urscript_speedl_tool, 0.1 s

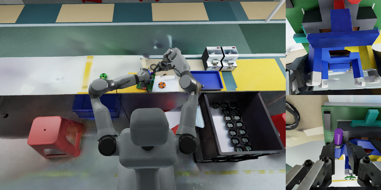R 97 1166 874, -52 85 8, -17 -1 -99, 21. L 31 1188 830, 11 81 58, -98 0 19, 76. Camera 1257, 0 88 47, 100 0 0

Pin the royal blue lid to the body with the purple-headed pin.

speedl(in_tool([0.002, -0.001, -0.030, 0.00, 0.00, 0.00]), a=5) # right
rq_move(203) # right
speedl(in_tool([-0.001, 0.004, 0.008, -0.02, -0.11, 0.04]), a=5) # left
rq_move(103) # left
